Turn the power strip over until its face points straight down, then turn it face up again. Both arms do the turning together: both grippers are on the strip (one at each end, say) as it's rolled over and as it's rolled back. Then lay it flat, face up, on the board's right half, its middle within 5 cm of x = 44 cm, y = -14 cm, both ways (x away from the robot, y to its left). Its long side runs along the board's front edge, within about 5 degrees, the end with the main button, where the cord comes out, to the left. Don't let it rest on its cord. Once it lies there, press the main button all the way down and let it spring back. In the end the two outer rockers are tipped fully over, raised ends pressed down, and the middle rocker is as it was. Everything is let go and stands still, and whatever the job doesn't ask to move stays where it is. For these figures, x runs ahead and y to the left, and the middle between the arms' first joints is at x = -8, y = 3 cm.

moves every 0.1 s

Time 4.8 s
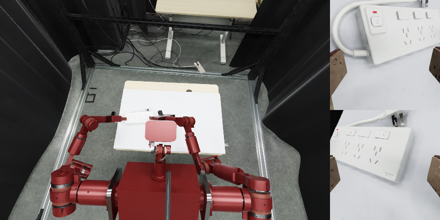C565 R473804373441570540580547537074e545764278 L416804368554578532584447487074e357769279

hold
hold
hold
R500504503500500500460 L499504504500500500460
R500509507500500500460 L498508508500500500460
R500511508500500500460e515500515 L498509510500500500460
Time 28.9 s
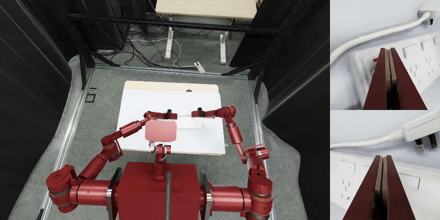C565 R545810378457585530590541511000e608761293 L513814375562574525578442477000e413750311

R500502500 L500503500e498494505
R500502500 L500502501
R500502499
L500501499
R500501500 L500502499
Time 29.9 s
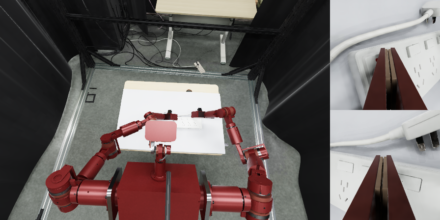C565 R545811378457585530590541511000e607761293 L514815376563573526578442476000e413747313

L500502500
L500503499
L499502500
hold
L499502499
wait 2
R501506499 L499496499
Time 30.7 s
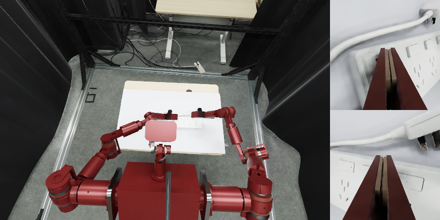C565 R545811378457585530590541511000e607761293 L514815376563573526577441476000e413747313

R502512498 L497490499
R503513498 L497489500
R502508499 L496489500
R500505500 L494489500
R500504500 L492490500
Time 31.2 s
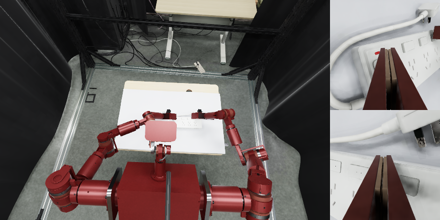C565 R545816378457585530590542511000e607763291 L511810375563574525578442477000e408746314

R500503500 L492490499
R500502500 L491490499e486494506
R500500500500500500500 L500500500
R500500500500500500500 L500500500
R503506497 L499497498
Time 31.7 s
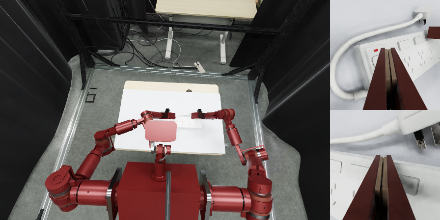C565 R545816378457585530590542511000e607763291 L509807374563574525578442476000e404745316

R501498499
R500496500 L498495500
R498494500 L496489500
R493493500 L493490500500500500540
R489493500 L491491499500500500540
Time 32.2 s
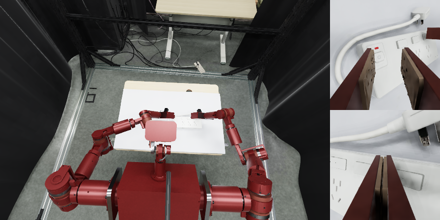C565 R544814377457586529590541511000e607762292 L507804374563574525578442477031e401744317

R487494500 L490492499500500500540
R488494500 L490492499500500500534
R487496500 L489493499500500500516
R486499500 L488494499
R486500500 L488496499
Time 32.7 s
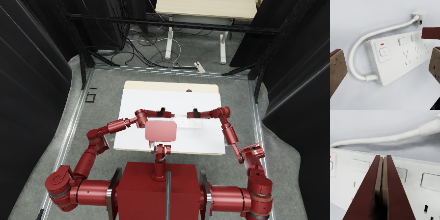C565 R537812377457585529590541511000e603762294 L502801373563574525578442476073e394744318

R487500500 L489496500
R489499500 L490496500
R490499500 L491496499
R491500500 L492496499
R492500500 L493497499
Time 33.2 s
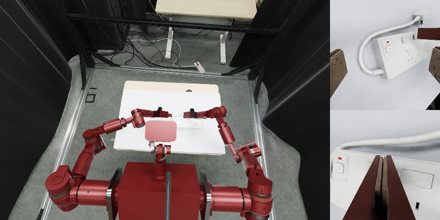C565 R531812377457585529590541511000e598762295 L496798373563574525578442476073e389744318

R492500500 L494498499
R493500500 L494498499
R494499501 L494498500
R496499500 L496498500
R497500500 L497499500
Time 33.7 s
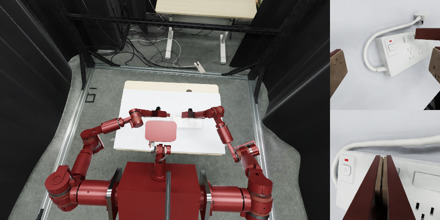C565 R528812377457585529590541511000e596762295 L494797373563574525578442476073e386744318

R496501500 L497499500
R495501500 L496499499
R496501500 L496499499
R497501500 L497499500
R497501500 L498499500
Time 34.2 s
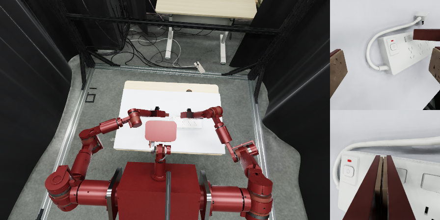C565 R526813377457585529590541511000e595762295 L492796373563574525578442476073e384744318

R498501501 L497499500
R498501500 L497499500
R497500500 L498499499
R497500500 L498500499
R498501500 L498500500
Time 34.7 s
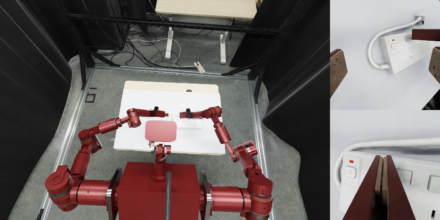C565 R525813377457585529590541511000e594762296 L491796373563574525578442476073e383744317

R498501500 L498499500
R498500500 L498499500
R498501500 L498500499
R498501501 L498500499
R498500501 L498499500
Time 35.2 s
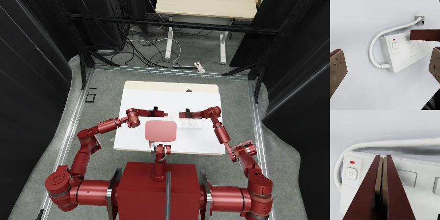C565 R524814377457585529590541511000e593762296 L490796373563574525578442476073e382744317

R498500500 L498499500
hold
hold
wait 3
R498505500
R497509501
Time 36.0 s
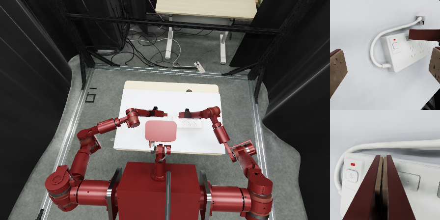C565 R523814378457585530590541511000e592762296 L489795373563574525578442477073e382744317

R498507501
R499505500
R500504500
R500503500
R501502499
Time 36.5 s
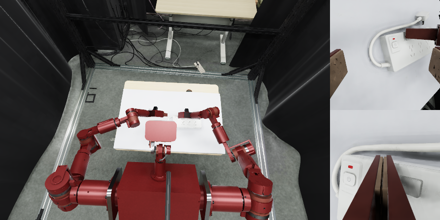C565 R522816379457585531590542511000e591762296 L489795373563574525578442477073e382744317

R501502499
R500496499
R500490499
R500487500
R500488500
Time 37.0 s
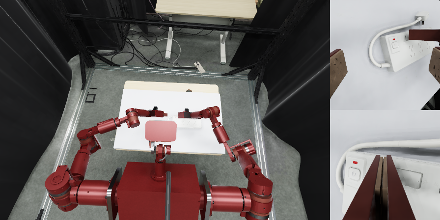C565 R522813378457585529590541511000e592762296 L489795373563574525578442477073e382744317

R500488500499500500540
R500487500499500500540
R500486501500500500540
R500486500500500500534
R500486500500500500516
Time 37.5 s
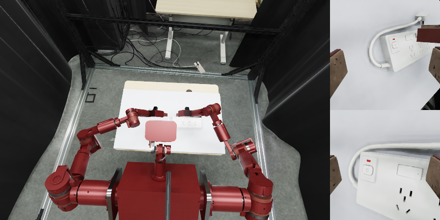C565 R522807377458586528590541511073e592760298 L489795373563574525578442477073e382744317

R500486500
R500486501
R500486501
R500486500
R500487500
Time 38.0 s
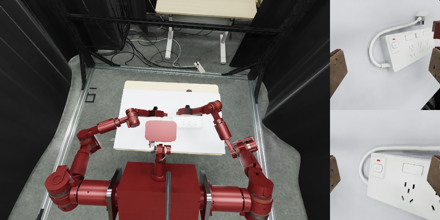C565 R522800378458586528591541511074e593758300 L489795373563574525578442477073e382744317

R500492500
R500498500
hold
hold
hold
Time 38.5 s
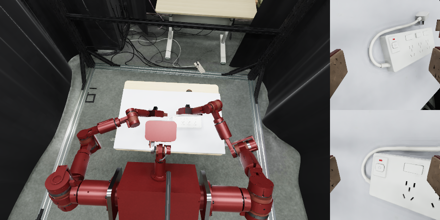C565 R522798378458586528591541511074e593757301 L489795373563574525578442477073e382744317

hold
hold
hold
hold
hold
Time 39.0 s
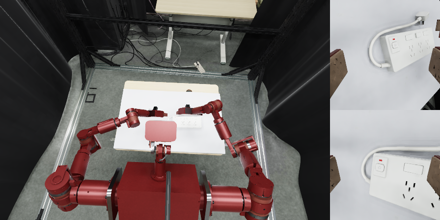C565 R522798378458586529591541511074e593757301 L489795373563574525578442477073e382744317

hold
hold
hold
hold
hold
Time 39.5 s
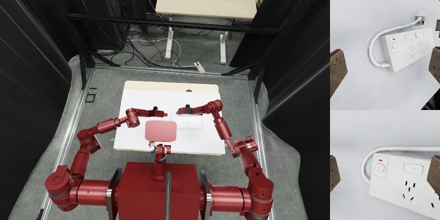C565 R522798378458586529591541511074e593757301 L489795373563574525578442477073e382744317

done
